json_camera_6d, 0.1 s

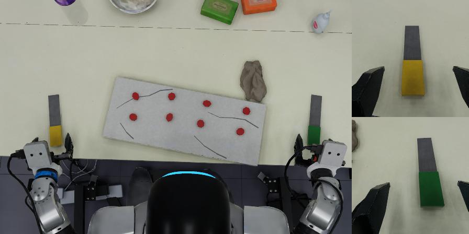R 361 60 880, 13 -73 67, 99 15 -2, 77. L -319 57 876, -12 -75 65, 99 -14 2, 76. Camera 921, 0 -20 -98
{"right": {"position": [0.361, 0.060, 0.880], "rotation": [0.090, -0.662, -0.744, 0.988, 0.155, -0.018], "gripper": 0.077}, "left": {"position": [-0.319, 0.057, 0.876], "rotation": [-0.073, -0.651, -0.755, 0.990, -0.137, 0.023], "gripper": 0.076}}

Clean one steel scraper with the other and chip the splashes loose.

{"right": {"position": [0.369, 0.055, 0.900], "rotation": [0.095, -0.642, -0.760, 0.986, 0.165, -0.016], "gripper": 0.070}, "left": {"position": [-0.323, 0.052, 0.898], "rotation": [-0.073, -0.639, -0.766, 0.990, -0.137, 0.020], "gripper": 0.070}}
